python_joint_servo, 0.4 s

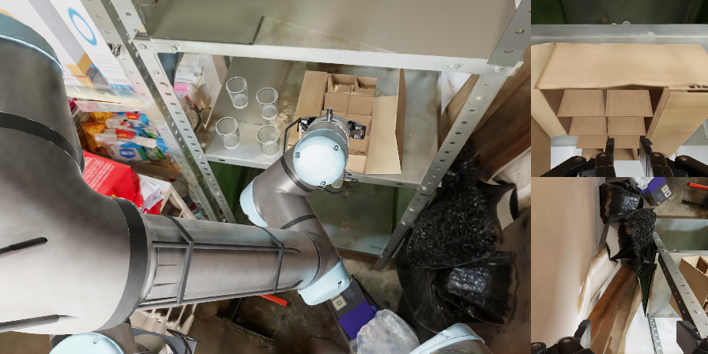R joints 44 -127 110 -95 -69 -42, 376 -370 425, 50 0 -87, 0 100 0, 87. L joints 35 -70 126 -180 -53 -42, 566 16 116, 75 -1 -67, 2 100 0, 30. Camera 72 -1 751, 46 19 -87, 20 -97 -11
right.servo_j([0.769, -2.213, 1.921, -1.660, -1.208, -0.731])
right.gripper.move(0.087)
left.servo_j([0.618, -1.225, 2.206, -3.143, -0.930, -0.726])
left.gripper.move(0.030)

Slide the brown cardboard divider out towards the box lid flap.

right.gripper.move(0.088)
left.servo_j([0.611, -1.173, 2.179, -3.177, -0.920, -0.719])
